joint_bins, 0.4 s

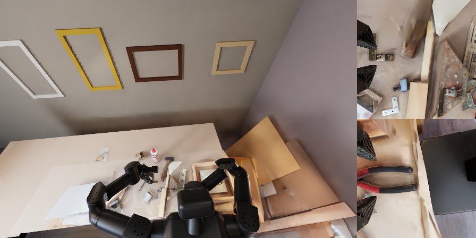R joints -84 -20 125 -126 18 32 62, 227 -7 30, 0 -1 -100, 15 99 -1, 62. L joints -81 69 -104 -109 19 29 -52, 396 277 70, -1 -26 -97, -100 5 0, 28. Camera -49 58 1336, 66 -3 -75, -7 -100 -2

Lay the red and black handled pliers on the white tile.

131 129 129 132 130 127 126 170 128 128 128 128 128 128 128 74
